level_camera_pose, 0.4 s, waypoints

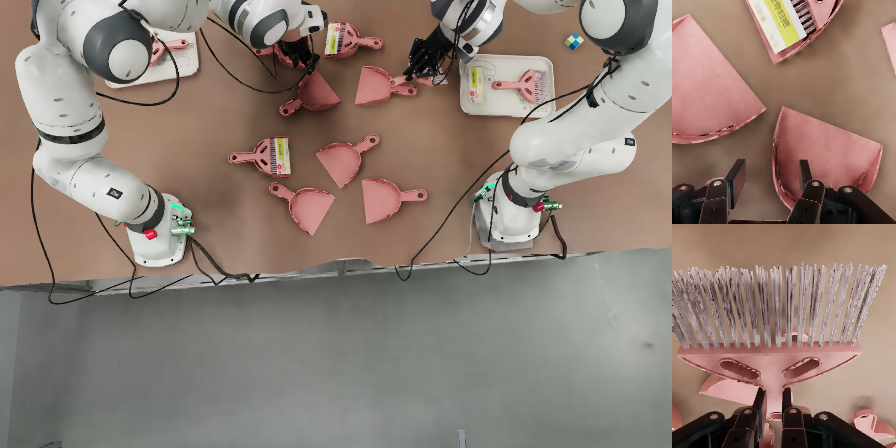R 217 1077 710, -50 85 -18, 31 -2 -95, 17. L -111 1085 743, 9 100 1, 83 -7 -55, 51. Camera 1161, -1 98 22, 100 1 0
R554769427450585482531498405017 L472771436509600501583493445051

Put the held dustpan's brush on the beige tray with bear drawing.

R585767427447584488520499402000 L489773463515599502596486474051
